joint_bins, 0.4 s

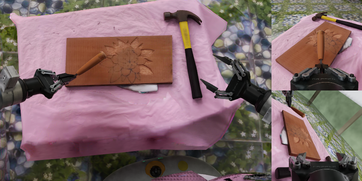R joints -97 61 48 119 -11 18 -33, 387 -204 134, 76 58 -29, 61 -47 65, 82. L joints 44 -30 -3 -93 -31 18 53, 460 200 76, 28 -72 -63, -92 -39 5, 6. Camera 127 67 957, 27 -6 -96, -20 -98 0

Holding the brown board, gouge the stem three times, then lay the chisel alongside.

162 118 105 108 95 163 133 183 80 93 156 170 153 103 176 0
